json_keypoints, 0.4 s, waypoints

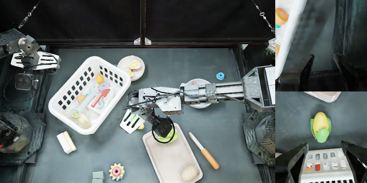R 52 32 88, 10 14 -98, -80 60 0, 61. L 206 347 137, 6 1 -100, 6 100 1, 35. Camera -222 7 851, 44 1 -90, 1 -100 -1
{"right": {"points": [39.8, 14.9, 205.8, 84.6, 7.6, 87.6, 19.7, 56.1, 87.8]}, "left": {"points": [199.4, 346.0, 256.3, 208.1, 374.1, 136.8, 204.8, 319.0, 136.3]}}

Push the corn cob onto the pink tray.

{"right": {"points": [45.0, 15.0, 198.3, 90.4, 7.7, 80.2, 25.0, 56.1, 80.1]}, "left": {"points": [199.1, 345.4, 256.7, 208.2, 373.7, 137.1, 204.7, 317.8, 136.7]}}
